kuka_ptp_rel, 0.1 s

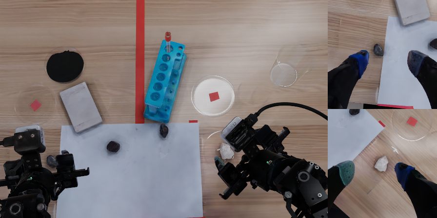R joints -28 44 -5 110 26 22 -34, 211 -156 102, 46 40 -79, 69 -73 3, 54. L joints 33 -19 5 119 -16 19 44, 207 185 96, 60 5 -80, 10 -99 1, 51. Camera 45 -27 899, 30 -1 -95, -3 -100 0

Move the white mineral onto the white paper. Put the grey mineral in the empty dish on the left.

R: PTP_REL {A1 1.27, A2 -0.37, A3 -0.70, A4 -1.02, A5 0.08, A6 -0.03, A7 -1.14}
R: GRIP(53.6)
L: PTP_REL {A1 -0.82, A2 0.37, A3 0.08, A4 -0.89, A5 0.11, A6 0.62, A7 0.81}
L: GRIP(50.1)
